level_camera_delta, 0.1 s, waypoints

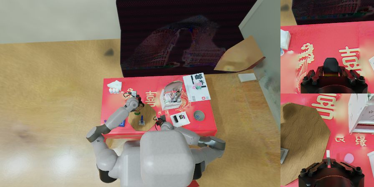R 158 1420 339, -12 90 41, 97 2 25, 6. L -47 1285 536, 11 84 53, 99 -7 -9, 38. Camera 1491, -2 91 41, 100 2 0

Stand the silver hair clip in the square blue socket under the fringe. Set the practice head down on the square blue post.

R499499506508485497494 L536514506487497507477
